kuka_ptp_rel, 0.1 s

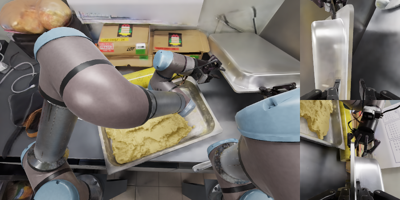R joints 16 -103 134 -81 -34 -28, 402 -413 216, 71 56 -43, 50 3 86, 11. L joints 42 -49 101 -202 -119 -94, 519 -280 166, 15 -89 -44, -40 35 -84, 37. Camera 81 2 769, 43 4 -90, 4 -100 -3

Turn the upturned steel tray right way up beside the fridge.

R: GRIP(0.0)
L: PTP_REL {A1 -0.06, A2 0.16, A3 -0.17, A4 0.00, A5 0.05, A6 -0.03}
L: GRIP(36.6)
